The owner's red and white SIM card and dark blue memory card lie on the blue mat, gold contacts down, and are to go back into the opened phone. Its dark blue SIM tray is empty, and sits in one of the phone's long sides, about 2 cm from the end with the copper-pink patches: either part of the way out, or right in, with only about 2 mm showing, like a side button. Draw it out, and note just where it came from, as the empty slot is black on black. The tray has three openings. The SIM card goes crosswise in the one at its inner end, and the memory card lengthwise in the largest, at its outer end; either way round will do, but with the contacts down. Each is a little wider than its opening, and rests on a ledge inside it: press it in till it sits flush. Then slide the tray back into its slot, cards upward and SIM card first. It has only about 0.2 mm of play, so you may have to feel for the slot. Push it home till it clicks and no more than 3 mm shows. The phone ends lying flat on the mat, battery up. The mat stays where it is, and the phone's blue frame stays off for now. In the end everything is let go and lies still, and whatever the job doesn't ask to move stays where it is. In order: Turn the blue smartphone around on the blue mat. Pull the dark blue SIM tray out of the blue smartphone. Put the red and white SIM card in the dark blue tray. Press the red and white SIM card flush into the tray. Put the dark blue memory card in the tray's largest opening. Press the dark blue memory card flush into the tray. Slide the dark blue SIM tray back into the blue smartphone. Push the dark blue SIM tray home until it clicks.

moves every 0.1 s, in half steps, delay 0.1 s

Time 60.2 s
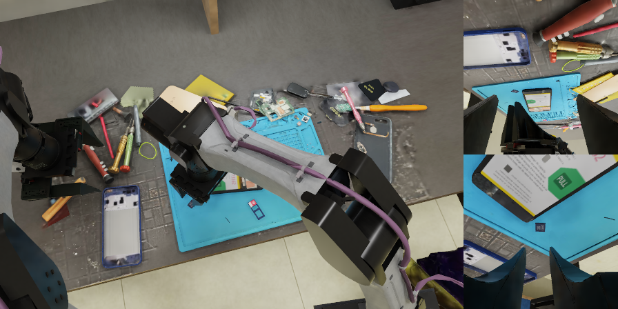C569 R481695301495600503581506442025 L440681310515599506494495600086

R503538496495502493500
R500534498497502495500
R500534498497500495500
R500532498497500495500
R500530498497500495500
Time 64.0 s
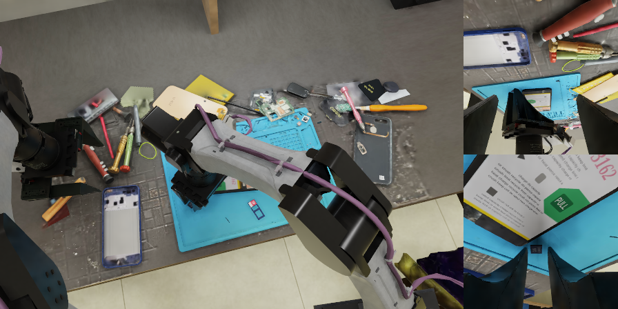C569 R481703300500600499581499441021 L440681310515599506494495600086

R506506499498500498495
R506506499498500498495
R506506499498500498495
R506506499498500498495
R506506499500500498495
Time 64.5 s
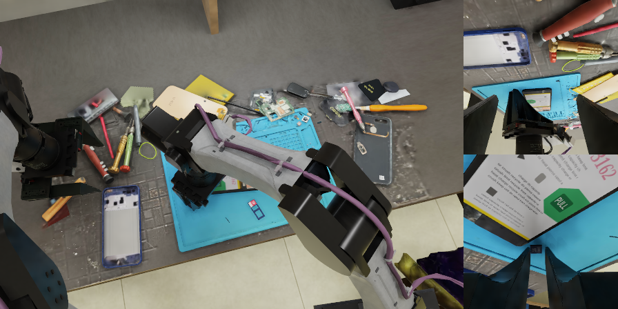C569 R481703300500600499581499441015 L440681310515599506494495600086

R506506499500500498495
R506506499500500498495
R506506499
R506506499
R506506499
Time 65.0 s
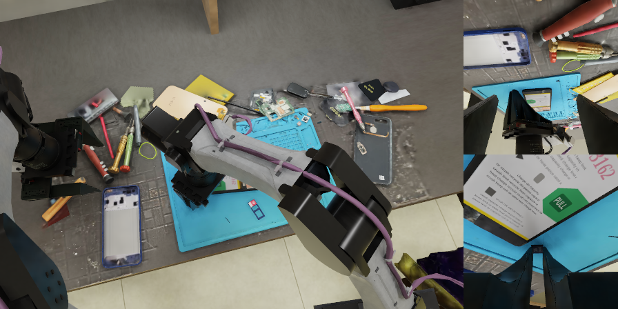C569 R482703300500600499581499441010 L440681310515599506494495600086

R504506499
R504498501
R502492502502500502500
R499482504503500505500
R497474506505500507500
R497462506505496507500
R497450506505492507500
R505440505507478507500
R511430506509464507500
R519428511510452512500
R522424514512446514500
R528426513512444514500
R539434512512444514500
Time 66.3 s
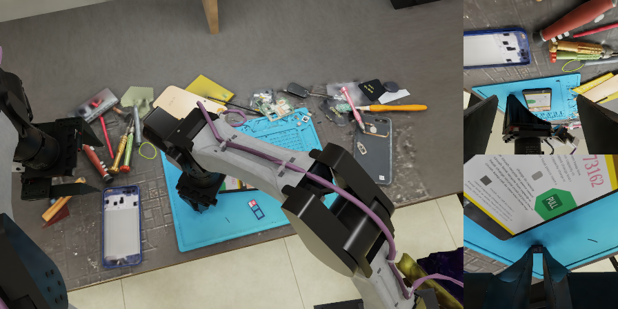C569 R486701298503600498592497462009 L440681310515599506494495600086

R545442511512442512500
R545446511512442512500
R541446512512440514500
R500500500500500500500
R500500500500500500500
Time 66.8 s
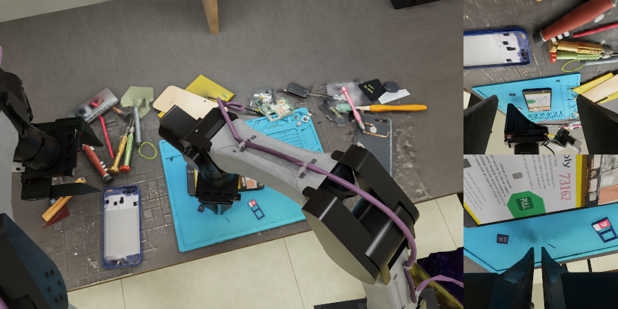C569 R496700296503600498600497494007 L440681310515599506494495600086

R495498503
R495478507503500507500
R493474507505500507500
R493474507505500507500
R482468511507508509510
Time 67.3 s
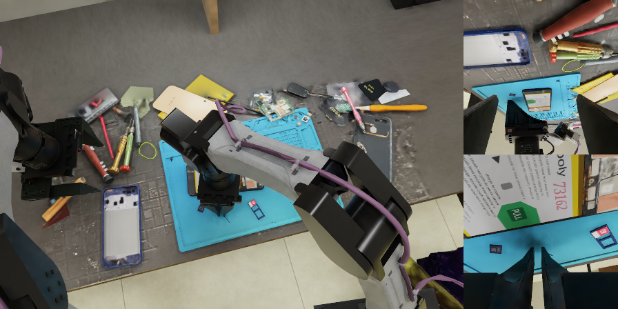C569 R496703296506600496599494491007 L440681310515599506494495600086

R471460516508516513510
R452452521509528518517
R429442527512538526512
R429442527512536526506
R438448519509528522500
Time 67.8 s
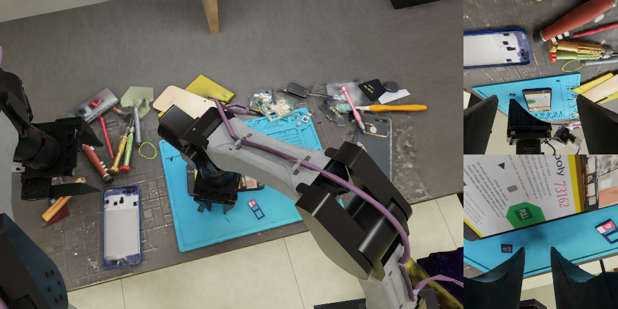C569 R493701298504600499598496479027 L440681310515599506494495600086

R448454512507520519500
R452456511507516519500
R460462508505512517500
R464468509506508515500
R466474509504504515500
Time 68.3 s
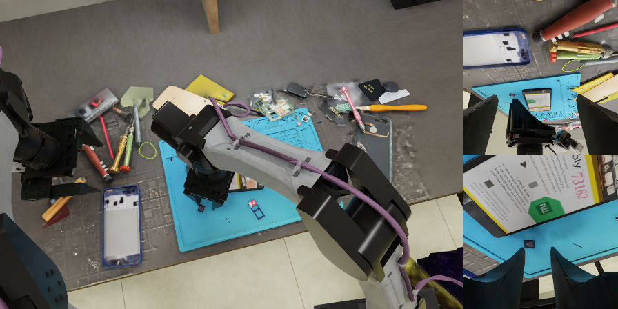C569 R489699299500600501595500467027 L440681310515599506494495600086

R469474507504502513500
R471474506502500512500
R473474504502500512500
R473472504502500512500
R473472504502500512500
R473472504502500510500
R477476503502500510500
